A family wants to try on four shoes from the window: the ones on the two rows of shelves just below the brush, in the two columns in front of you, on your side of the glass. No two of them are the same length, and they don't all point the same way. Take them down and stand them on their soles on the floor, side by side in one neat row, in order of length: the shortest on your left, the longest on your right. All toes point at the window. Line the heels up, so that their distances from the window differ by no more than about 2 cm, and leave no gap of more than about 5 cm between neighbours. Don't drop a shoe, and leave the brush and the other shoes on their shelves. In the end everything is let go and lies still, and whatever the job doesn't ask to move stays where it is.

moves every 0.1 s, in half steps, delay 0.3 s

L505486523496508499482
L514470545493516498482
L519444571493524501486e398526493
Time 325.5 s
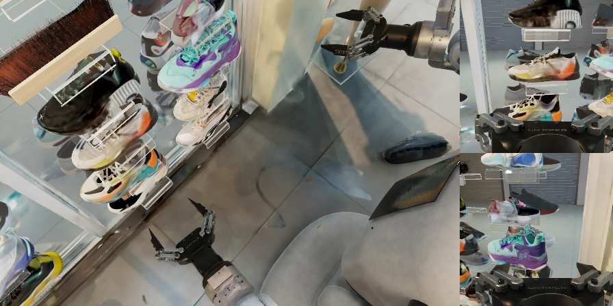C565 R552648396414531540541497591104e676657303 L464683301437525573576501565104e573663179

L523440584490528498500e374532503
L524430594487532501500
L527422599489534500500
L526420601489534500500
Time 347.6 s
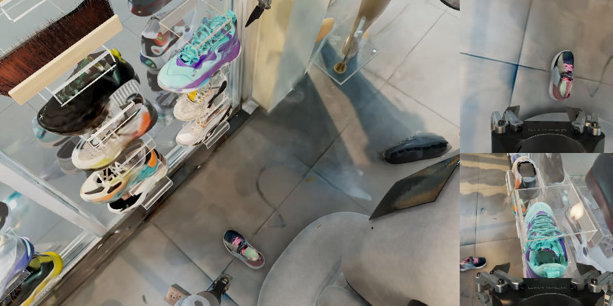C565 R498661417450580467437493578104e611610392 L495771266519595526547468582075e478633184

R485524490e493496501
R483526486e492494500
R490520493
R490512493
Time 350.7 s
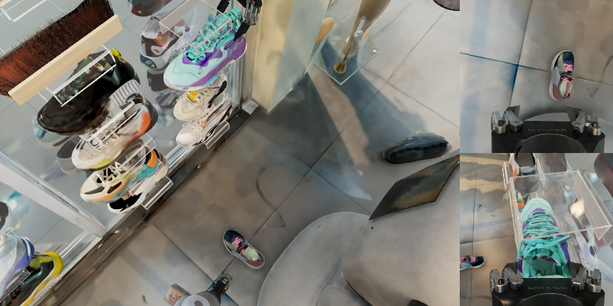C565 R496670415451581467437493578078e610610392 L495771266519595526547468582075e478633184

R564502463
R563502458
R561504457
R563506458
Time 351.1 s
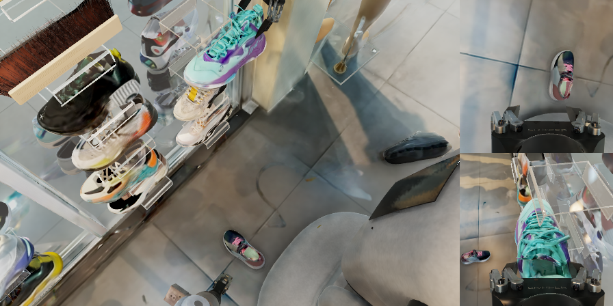C565 R508669415451581468438493578078e622609392 L495771266519595526547468582075e478633184

R557518455499502501490
R553530454499504501490
R540550455499506499490
R525562459500508497490
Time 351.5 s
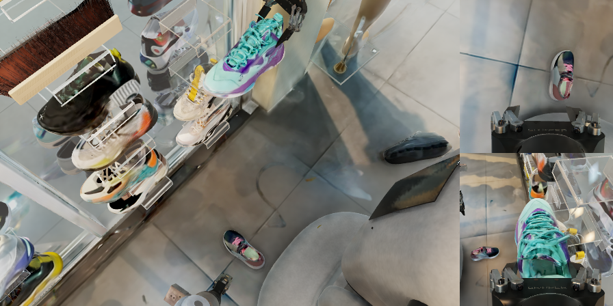C565 R521669408451581468438493578078e637608389 L495771266519595526547468582075e478633184

R515570463499508499490
R512574466499508499490
R509574472499510499490
R509574469499512499490
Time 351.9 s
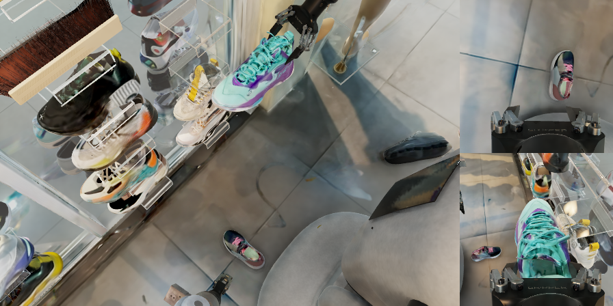C565 R528678400448580471442493581078e649608385 L495771266519595526547468582075e478633184

R512574472499512499490
R515576469499512499490
R515574472499512499490
R516574471499512499490
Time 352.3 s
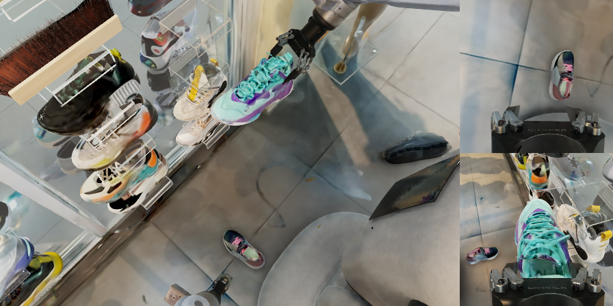C565 R529692395446580475449492586078e652609383 L495771266519595526547468582075e478633184

R516574473499514499490
R517574472499514499490
R517574472499514499490
R519572471497516500490e510530487
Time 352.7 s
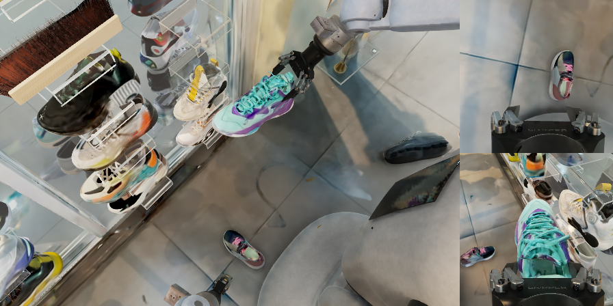C565 R531706391444581481458493591078e654612382 L495771266519595526547468582075e478633184

R520572472497516500490e511532486
R522572473499518499490
R522570476500518500490
R523570475499518501490
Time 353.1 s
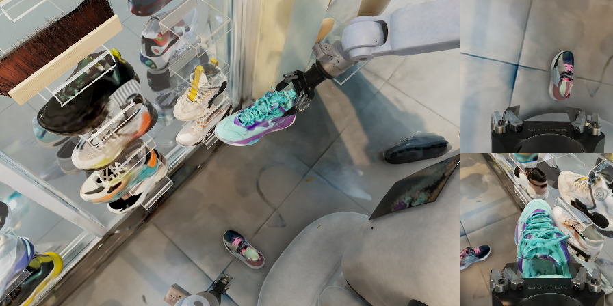C565 R534720388442581487469493595078e655616380 L495771266519595526547468582075e478633184

R527574473497518500490
R529574478499518499490
R531572481499520499490
R533570482499522499490
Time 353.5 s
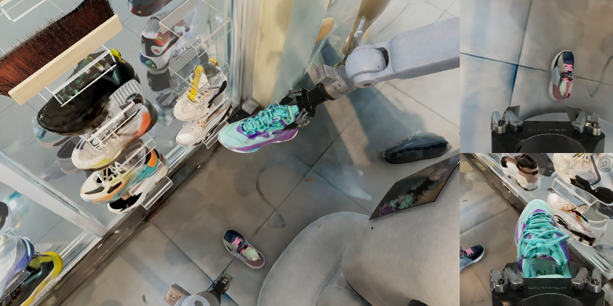C565 R537734384441580495483493598078e656621378 L495771266519595526547468582075e478633184

R536572482499522499490
R536570482499522499490e506544475
R538570482499522499490e509546472
R537568486499524499490
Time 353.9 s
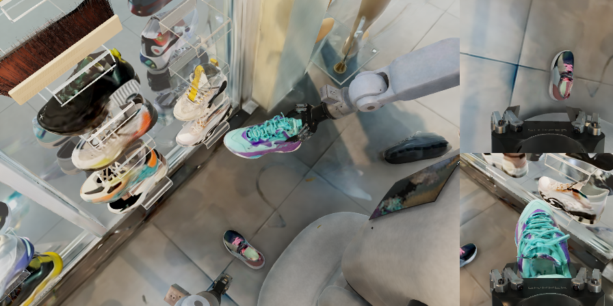C565 R541746382441580503496493600078e655626377 L495771266519595526547468582075e478633184

R540568489499526499490
R541566491500526500490
R535554491500520500490
R538554491500520497490
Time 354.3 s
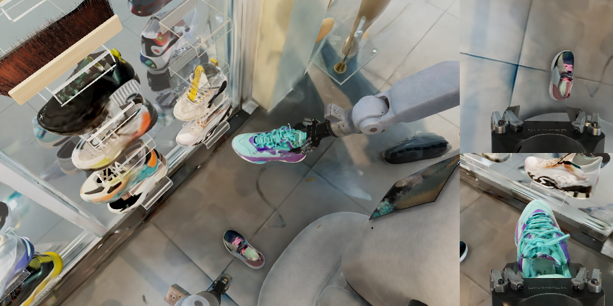C565 R548761380443581514515494599078e656636371 L495771266519595526547468582075e478633184

R540558495501526499490
R544564491500526500490
R548564489499526499490
R550562496500526497490e505546453
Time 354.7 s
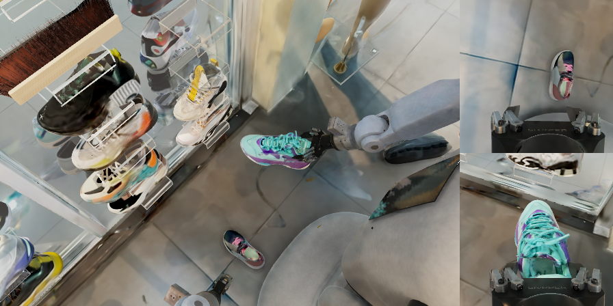C565 R555772379446581523531493595078e656643366 L495771266519595526547468582075e478633184

R544556496501524499490e503544452
R533538496500516500490
R528532498500514500490
R524528502500514500490
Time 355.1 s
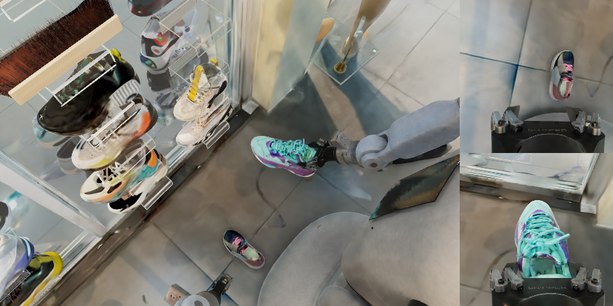C565 R562784378451581532548494588078e655652359 L495771266519595526547468582075e478633184

R524530493501512499490
R524526496501510499490
R517520497500508500490
R516516499500506500490
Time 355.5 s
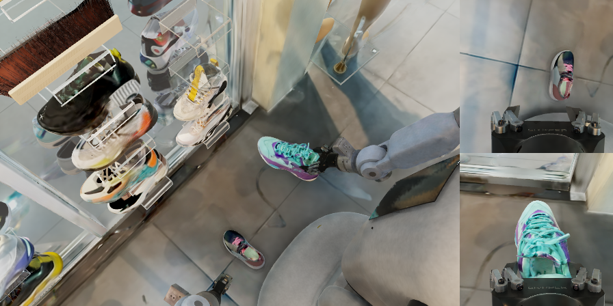C565 R567790377455581537557494582078e654656354 L495771266519595526547468582075e478633184

R514514497500506500490
R514514495500506500490
R513514496501506499490
R514512497
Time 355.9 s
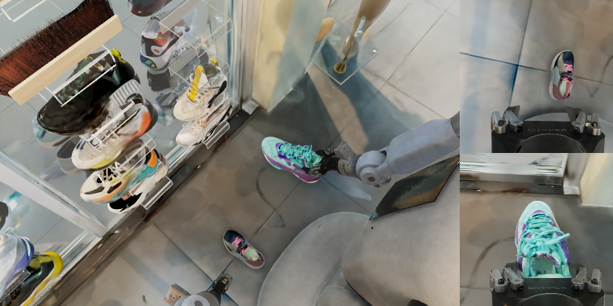C565 R569794377457581540561494579078e653659352 L495771266519595526547468582075e478633184

R510506499
R507504499
R503502497
R503500497
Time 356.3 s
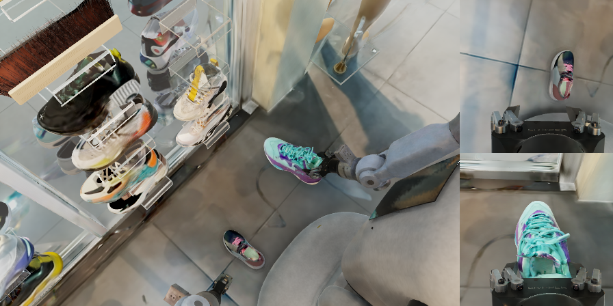C565 R571796377458581541563493577078e653661350 L495771266519595526547468582075e478633184

R503500497
R503500497
R503500497
hold
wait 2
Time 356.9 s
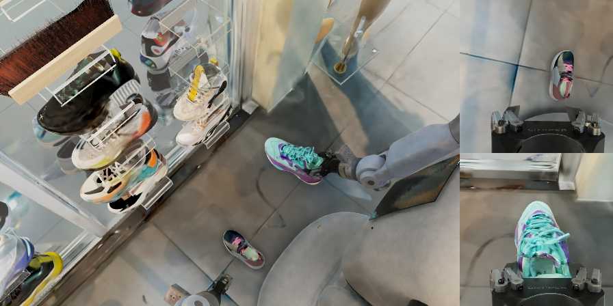C565 R571796377459581542563493577078e653661350 L495771266519595526547468582075e478633184

hold
R509526494
R511548489500502500490
R517556486
R513534493
R516524496
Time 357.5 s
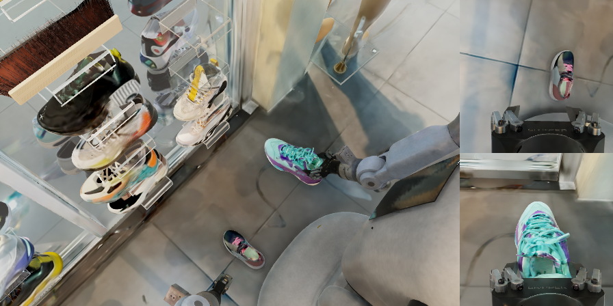C565 R572799376458581542564493577078e652662348 L495771266519595526547468582075e478633184

R514522492
R514524486
R514520489
R513516493
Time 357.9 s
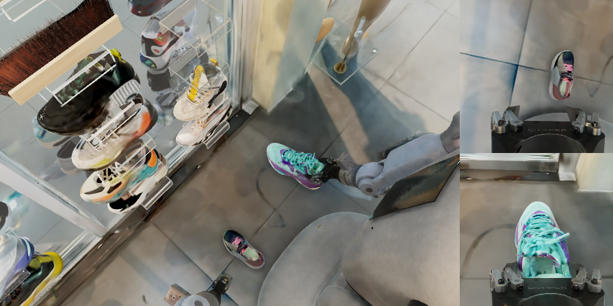C565 R574806375459581542564493576078e649666345 L495771266519595526547468582075e478633184

R509514492501500501490
R507516490e496512482
R510516490
R511514494
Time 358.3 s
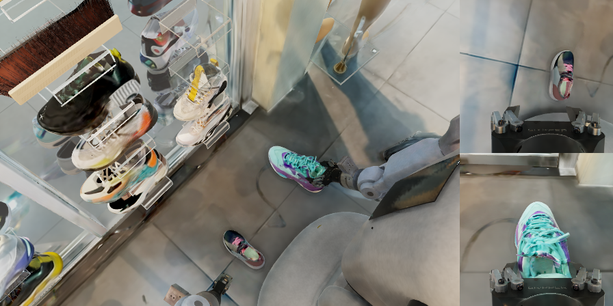C565 R576809373458580542564493576078e647668342 L495771266519595526547468582075e478633184

R507508499
R506506500
R504504501
R504504501
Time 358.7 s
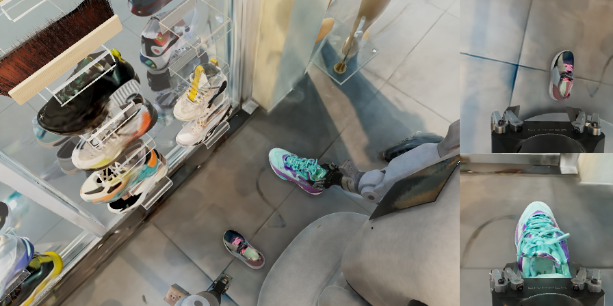C565 R577811371457580542564493577078e647670340 L495771266519595526547468582075e478633184

R504502501
R504502501
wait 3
R503502500501500499522
R503502500501500499522
R500500500500500500520
R494498497499500501507
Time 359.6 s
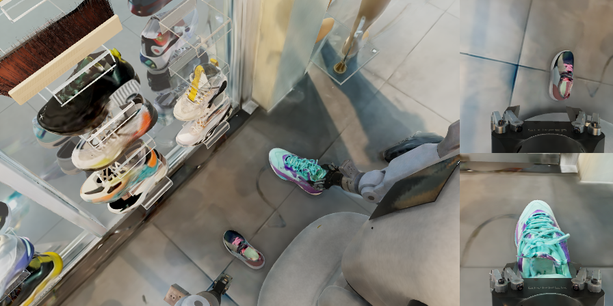C565 R577811371458580542564493577078e647670340 L495771266519595526547468582075e478633184

R497498497
R499500499
hold
hold
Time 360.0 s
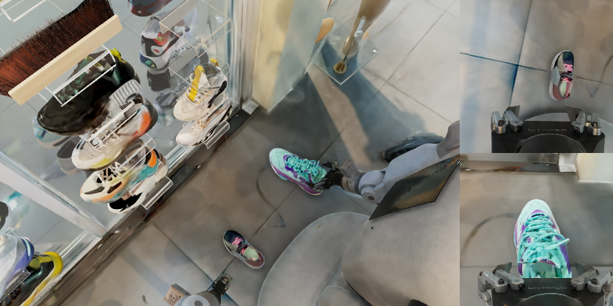C565 R578812372458580543564493576099e647669340 L495771266519595526547468582075e478633184

R497472500
R494446503
R489420503
R480406494499498501500
R461398488499492504500
R445396481499486504500
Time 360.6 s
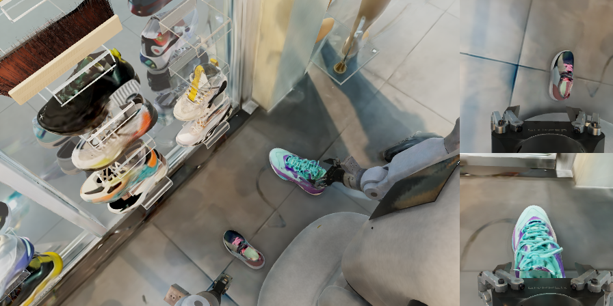C565 R578804373459580543565492576099e651665344 L495771266519595526547468582075e478633184

R434400478499484504500e532458524
R425402478500482506500e527464519
R427402479498484507500
R432404479499482504500
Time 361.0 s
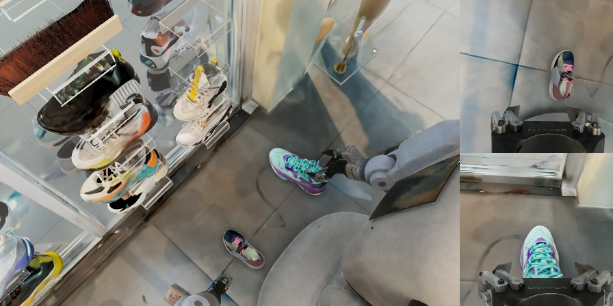C565 R571785372456580541559492580099e659654352 L495771266519595526547468582075e478633184

R427400485500482506500
R424400485500482506500
R427402485500482506500
R427400485500482506500e505478514
